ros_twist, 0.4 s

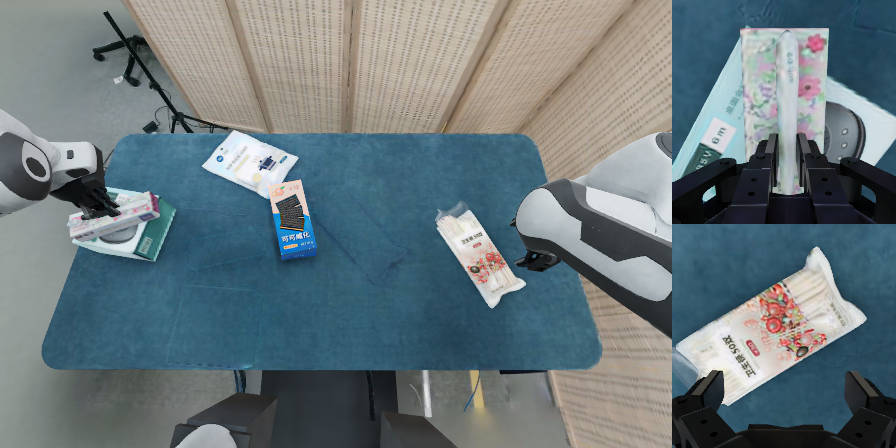R 517 -382 173, 0 0 -100, -100 2 0, 85. L 512 582 143, -1 0 -100, -88 -47 0, 13. Camera 276 -4 766, 38 4 -92, 11 -99 0

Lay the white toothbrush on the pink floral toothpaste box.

right_twist: {linear: {x: 0.002, y: 0.000, z: -0.001}, angular: {x: 0.00, y: 0.00, z: 0.00}}
right_gripper: {position: 0.085}
left_twist: {linear: {x: -0.001, y: -0.001, z: 0.000}, angular: {x: 0.00, y: 0.00, z: 0.00}}
left_gripper: {position: 0.004}
